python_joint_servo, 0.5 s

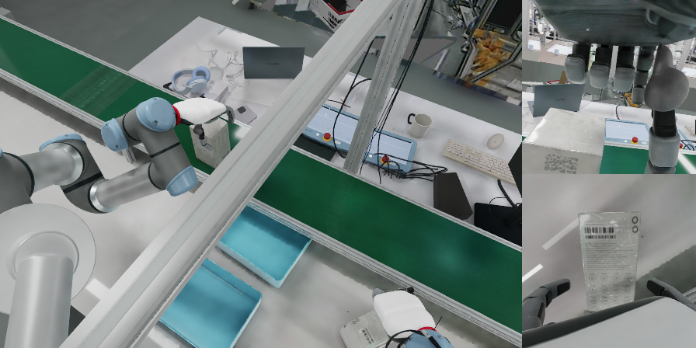R joints 41 -66 138 -253 -89 -124, 430 -246 222, 0 -1 -100, 55 84 -1, 98, tips -28 60 215, -29 180 214, -33 93 138, -54 91 136, -77 93 132. L joints -68 -126 -131 84 92 78, 590 436 401, 16 -31 -94, 99 1 17, 100, tips 5 68 206, 4 189 204, 21 107 131, 41 110 127, 63 116 119. Camera 19 -113 1278, 48 33 -82, 56 -83 0
right.servo_j([0.708, -1.152, 2.410, -4.407, -1.552, -2.165])
right.gripper.move(0.098)
right.move_thumb(-0.028, 0.060, 0.215)
right.move_index(-0.029, 0.180, 0.214)
right.move_middle(-0.033, 0.093, 0.138)
right.move_ring(-0.054, 0.091, 0.136)
right.move_little(-0.077, 0.093, 0.132)
left.servo_j([-1.195, -2.196, -2.291, 1.474, 1.614, 1.365])
left.gripper.move(0.100)
left.move_thumb(0.005, 0.068, 0.206)
left.move_index(0.004, 0.189, 0.204)
left.move_middle(0.021, 0.107, 0.131)
left.move_ring(0.041, 0.110, 0.127)
left.move_little(0.063, 0.116, 0.119)

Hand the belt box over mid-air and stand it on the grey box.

right.gripper.move(0.106)
right.move_thumb(-0.028, 0.061, 0.215)
left.servo_j([-1.242, -2.219, -2.193, 1.475, 1.550, 1.662])
left.gripper.move(0.106)
left.move_index(0.004, 0.188, 0.204)
left.move_middle(0.021, 0.107, 0.130)
